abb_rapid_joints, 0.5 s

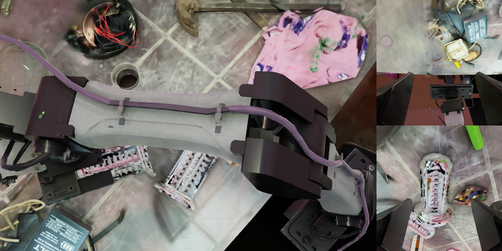R joints 35 123 105 -60 -6 -30, 360 18 87, 12 21 -97, 91 -42 2, 87. L joints 10 85 109 -88 5 10, 272 269 310, 44 -1 -90, -2 -100 0, 87. Camera 149 0 764, 18 -19 -96, -71 -70 0
T_ROB_R: MoveAbsJ [34.8,122.9,105.0,-59.7,-5.7,-29.9], vmax, fine, tool0;
T_ROB_R: g_MoveTo 86.8;
T_ROB_L: MoveAbsJ [10.0,85.4,109.2,-87.7,5.0,10.0], vmax, fine, tool0;
T_ROB_L: g_MoveTo 87.0;

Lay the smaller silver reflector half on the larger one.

T_ROB_R: MoveAbsJ [33.3,104.8,95.9,-72.6,-9.8,-50.7], vmax, fine, tool0;
T_ROB_R: g_MoveTo 86.9;
